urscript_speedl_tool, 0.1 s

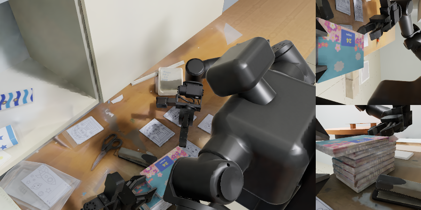R 91 868 642, -17 34 -92, 6 94 33, 54. L -33 855 461, 74 30 61, 64 0 -77, 47. Camera 986, 0 72 69, 100 0 0

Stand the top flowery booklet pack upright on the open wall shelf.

speedl(in_tool([0.000, 0.000, 0.000, 0.00, 0.00, 0.00]), a=5) # right
rq_move(126) # right
speedl(in_tool([0.037, -0.001, -0.086, 0.00, 0.00, 0.00]), a=5) # left
rq_move(145) # left
